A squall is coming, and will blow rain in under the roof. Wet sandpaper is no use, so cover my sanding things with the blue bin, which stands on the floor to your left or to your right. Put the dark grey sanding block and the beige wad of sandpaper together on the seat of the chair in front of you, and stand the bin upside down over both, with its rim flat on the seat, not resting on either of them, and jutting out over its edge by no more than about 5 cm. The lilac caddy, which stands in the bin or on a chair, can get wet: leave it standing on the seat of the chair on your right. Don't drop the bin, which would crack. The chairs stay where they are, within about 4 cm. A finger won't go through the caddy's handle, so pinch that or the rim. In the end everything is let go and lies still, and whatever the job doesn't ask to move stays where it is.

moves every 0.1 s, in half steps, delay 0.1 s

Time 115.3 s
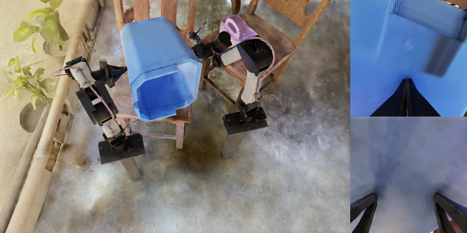C563 R506726441408495462473578556078 L448721420587515547496407537000

R465428490569504541500 L522446518559512509500
R464426489571504542500 L522448518558512511500
R464424489569504541500 L522450518558514511500
R464426489569504541500 L521452519560514512500
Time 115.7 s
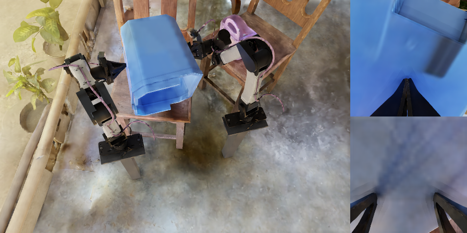C563 R505723442408495462466559574078 L447717422587514548507402517000

R463426487569504541500 L521454519561514513500
R464426485568504542500 L521458519561514513500
R463426484568504542500 L521458519561514513500
R462426481570504543500 L520458521561514513500
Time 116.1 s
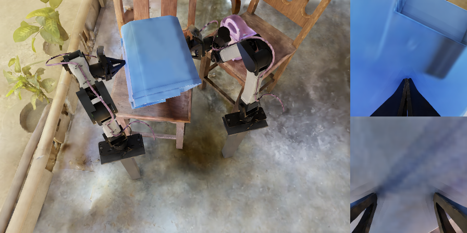C563 R504721444407494463463536586078 L446714423587514548519402495000

R462426481571506545500 L518458523564514513500
R462426478572506543500 L518462523564514513500
R461428475572504543500 L517464521564514513500
R459430474571504542500 L517464521564514513500
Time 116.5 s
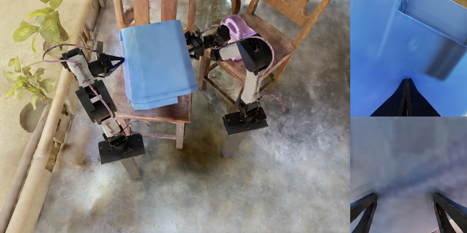C563 R504719446407493465464509593078 L446712425587514548529408474000

R459432471569504541500 L517462521563514515500
R458438469567502540500 L516464519563512515500
R455446466566502538500 L516466516561512513500
R453450465566502538500 L515472517561510513500
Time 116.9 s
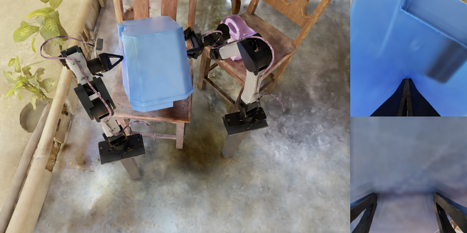C563 R503717448406492466469479593078 L444711427587514548539421453000

R451454466566502538500 L511476520560510515500
R446464465564502537500 L507486522559510514500
R442470465566502538500 L503498527559510517500
R439486462558504535500 L499522533547512513500
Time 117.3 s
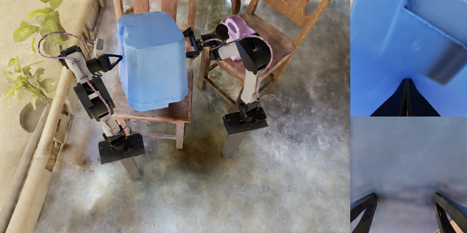C563 R501719449406491468475455586078 L443713428586514548545436437000

R437502461552504531500 L496540534538512509500
R436506458545504526500 L499546533528512505500
R442518457537504521500 L510552524517512500500
R448528459530504516500 L520550516511512495500
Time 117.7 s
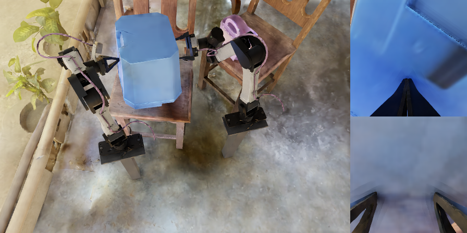C563 R497725449405491469481438576078 L437723433586516548549449429000

R455514464521502515500 L529528511507510490500
R456514465516502511500 L532530510506510487500
R457510463516500511500 L533528508506510487500
R459498461515500513500 L534518507506508487500
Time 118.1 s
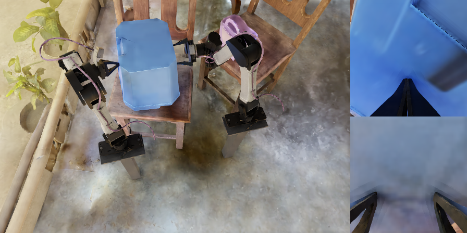C563 R496734449404493471483434573078 L436732434587518545548450427000

R461502465510498510500 L531520504504508491500
R464502468507498507500 L529516503505510493500
R464502468507498505500 L527518504503510495500
R468502468502498504500 L523518506503508495500
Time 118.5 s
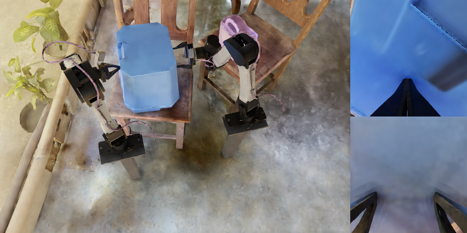C563 R496739449404494472483433572078 L436738434588518544547451427000

R472502473501498503500 L519514504504508498500
R475506476 L519514501504508498500
R477510477498498499500 L516518501503508499500
R480512479495498497500 L516518501503508499500
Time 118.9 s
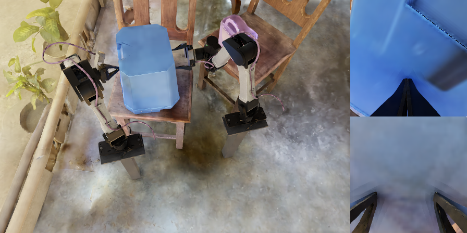C563 R496740448404494472483432572078 L435740435588519543547452426000

R483516483493500495500 L514520500503508502500
R484520484492500494500 L513520499503508502500
R486520485489500495500 L514518500502508501500
R486520485489500495500 L516518499502508501500
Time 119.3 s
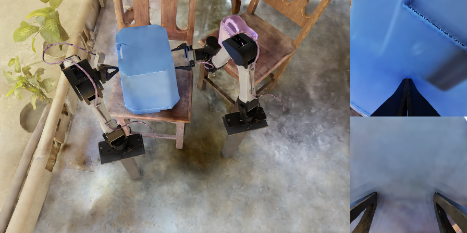C563 R496740448404494472483431571078 L435741435588519543547453425000

R486520485489500495500 L516518499502506501500
R486518485489500495500 L514518500502506501500
R486520485489500495500 L514518500502506501500
R486518485490500493500 L514518500501508503500
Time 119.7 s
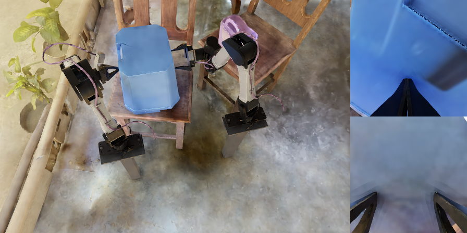C563 R496740448404494472484431570078 L435741435588519544547453425000

R486518485490498493500 L516518499501508503500
R486518485490498493500 L516518499501508503500
R486518485487498494500 L514518500501508503500
R485520487487498494500 L514518500501508503500
R486518485490498493500 L514518500501508503500
R486518485490498493500 L516518499501508503500
R486518485490498493500 L514518500501508503500
R501516491488502492500 L497514498502502504500
R517512497487508494500 L480510498504494505500
R538506502486512493500 L457506495505486506500
R550488515491518496500 L443500494507480507500
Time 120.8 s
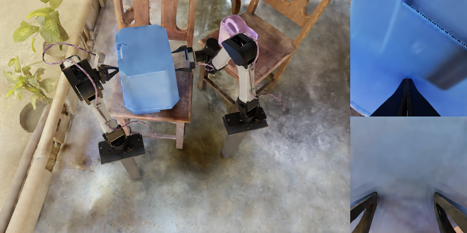C563 R496743445404495472482434573078 L434741434588519544547452426000

R544472524498518499500 L448496498510482507500
R546466525502518501500 L456490494510484507500
R543472518502518501500 L464490492510486507500
R544480514500516500500 L464490489510486507500
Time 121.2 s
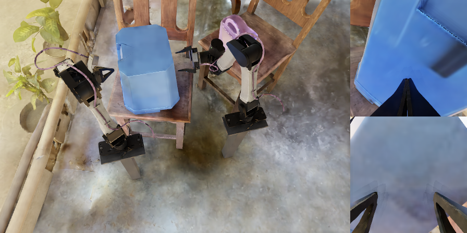C563 R502742446403496477485436575078 L427741433583520552554452431000

R539478515500516500500 L465490490510486507500
R527480514502512501500 L477494494510492507500
R525482513501512503500 L482496495510492507500
R525484513501512503500 L482496495512492508500
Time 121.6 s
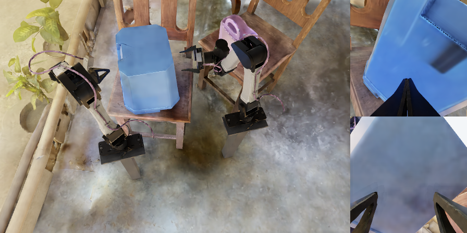C563 R506741445402496481487436576078 L423740431580520557559452435000

R530482513502514501500 L477494494510492510500
R530476513503514502500 L475492495510490510500
R530472513505514503500 L475494495510490510500
R524480514503512502500 L481496496510494507500
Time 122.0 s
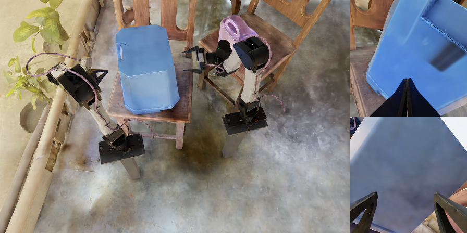C563 R509741445401497483489437577078 L421739430577520560561452437000

R517486514502510501500 L486498500510496507500
R513486514503508502500 L489500502510498507500
R513486514502508501500 L489502505509498508500
R513484514502508501500 L489502505509498508500
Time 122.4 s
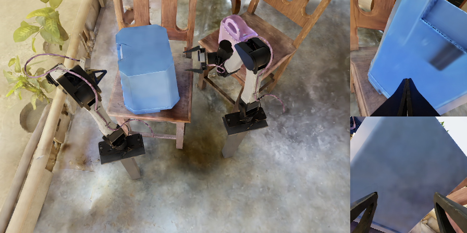C563 R510740445401497485490437577078 L420739429576520561562453438000

R513484514502508501500 L489502505509498508500
R509488511502506501500 L491502503510498507500
R504494508 L491500503508498506500
R501500506 L496500502507500505500
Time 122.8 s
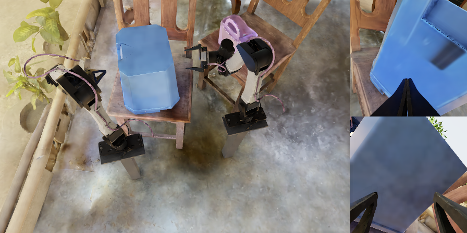C563 R511738446401496486492436576078 L419739430576520562564455437000

R502500504
hold
hold
hold
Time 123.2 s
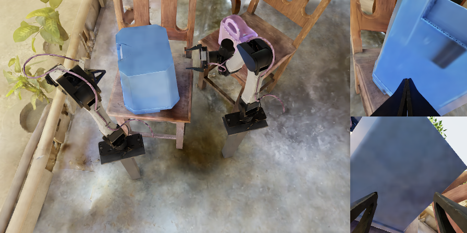C563 R512739447401496487492436577078 L418739430575521562564458436000

hold
hold
L499498502498498499540
L499498502498498499540
L499498502498498499540
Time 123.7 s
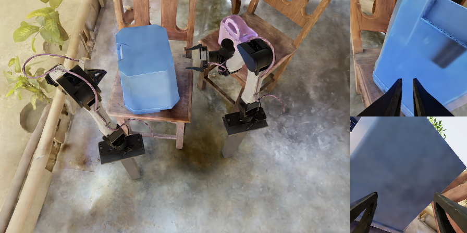C563 R512738447401496488493436577078 L418739430575521563565458436026

L502496501499500497540
L503496499499500497533
L503496499499500497514
hold
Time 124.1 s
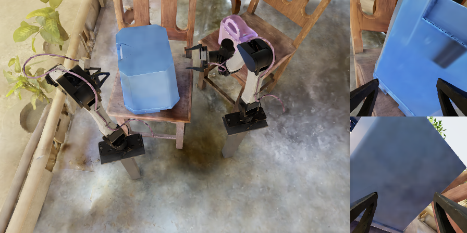C563 R512738447401496488493436577078 L418739430575521563565458436078

hold
hold
hold
hold
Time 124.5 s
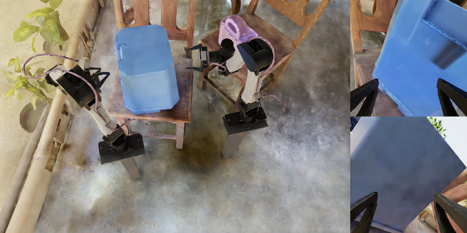C563 R512738447401496488493436577078 L418739430575520563564457437078

hold
hold
hold
hold
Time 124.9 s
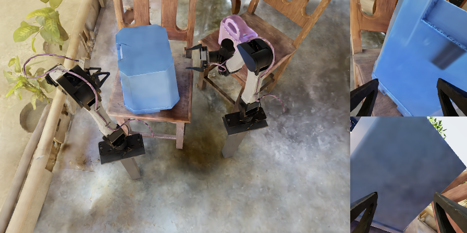C563 R512738447401496488493436577078 L419739430575520563564457437078

hold
hold
hold
hold
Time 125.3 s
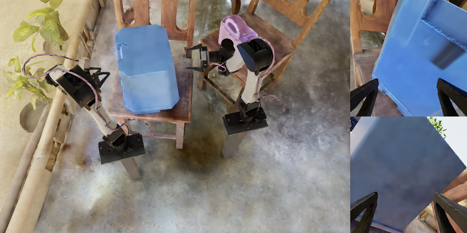C563 R512738447401496488493436577078 L419739430575520563564457437078

hold
hold
hold
hold
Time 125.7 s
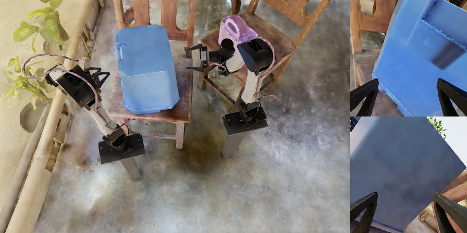C563 R512738447401496488493436577078 L419739430575520563564457437078

hold
hold
hold
hold
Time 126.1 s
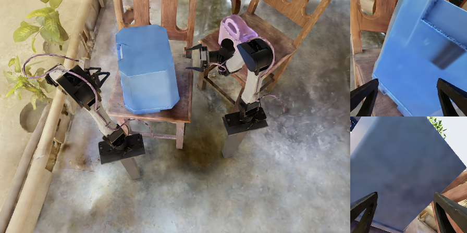C563 R512738447401496488493436577078 L419739430575520563564457437078

done
